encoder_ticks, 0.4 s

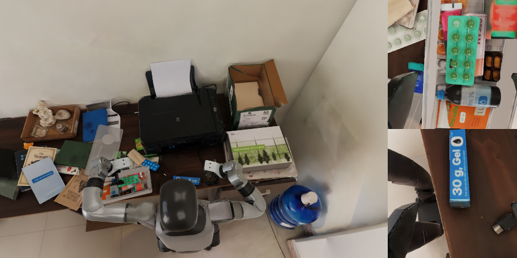R joints -17 -55 1 -40 17 56 71, 205 -105 117, 12 67 -74, 98 -18 -1, 81. L joints -98 105 -103 4 -34 7 -73, 227 293 127, 6 -24 -97, -97 -25 1, 81. Camera -158 -34 1131, 52 -3 -85, -6 -100 0
1852,1428,2059,1597,2246,2681,2859,81,928,3246,875,2091,1663,2131,1220,81

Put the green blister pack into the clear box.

done
